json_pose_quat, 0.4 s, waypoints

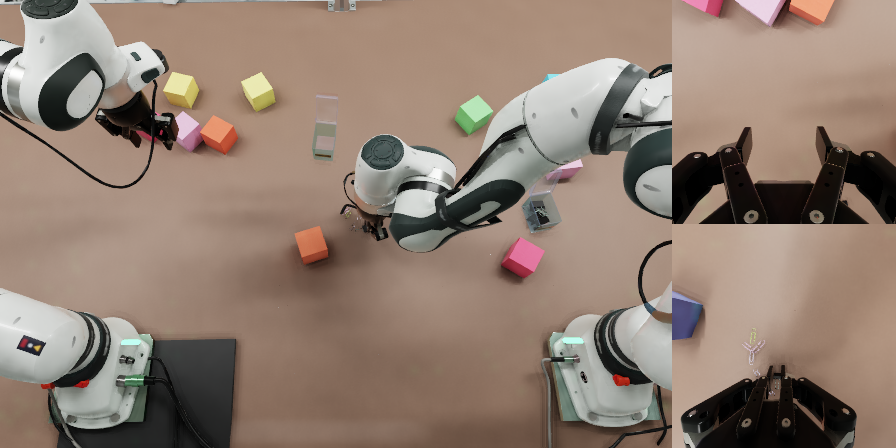R 285 -53 16, 0 0 -100, -95 -32 0, 17. L 380 391 241, 0 0 -100, -12 -99 0, 63. Camera -95 17 1036, 35 1 -94, 0 -100 -1
{"right": {"position": [0.285, -0.053, 0.016], "rotation": [0.001, -0.812, 0.583, 0.001], "gripper": 0.017}, "left": {"position": [0.380, 0.391, 0.241], "rotation": [0.002, -0.998, 0.058, 0.001], "gripper": 0.063}}

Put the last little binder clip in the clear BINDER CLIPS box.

{"right": {"position": [0.286, -0.054, 0.058], "rotation": [0.001, -0.814, 0.581, 0.001], "gripper": 0.000}, "left": {"gripper": 0.062}}
